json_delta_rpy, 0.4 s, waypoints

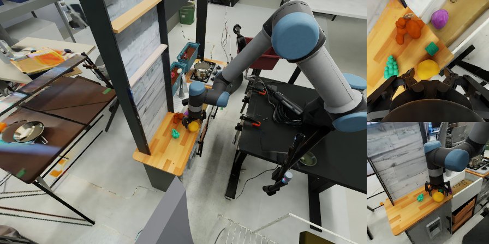R 598 210 40, 0 0 -100, -67 -75 0, 85. Camera 382 838 884, 26 -57 -78, -91 -42 0

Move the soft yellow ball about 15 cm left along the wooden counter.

{"arm": {"position": {"x": 1.9, "y": -0.2, "z": -18.7}, "rotation": {"roll": 0.0, "pitch": -0.1, "yaw": 0.0}}}
